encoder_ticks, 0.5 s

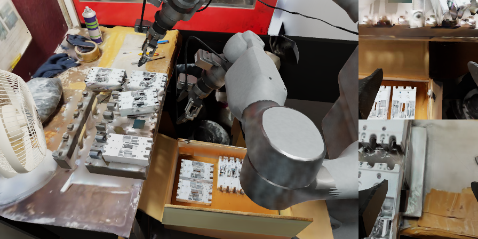R joints 44 43 -83 81 132 -40 35, 693 -260 368, 52 5 -86, 8 -100 -1, 87. L joints -36 -79 74 -99 -152 -9 -80, 528 -54 332, 53 6 -85, 11 -99 0, 87. Camera 457 451 990, 8 -58 -81, -99 -13 0
2549,2532,1106,2975,3552,1593,2444,87,1635,1146,2888,926,314,1945,1142,87

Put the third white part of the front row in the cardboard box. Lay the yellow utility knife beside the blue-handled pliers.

2575,2499,1024,2913,3461,1580,2295,88,1623,1110,2866,1039,292,2009,1150,88
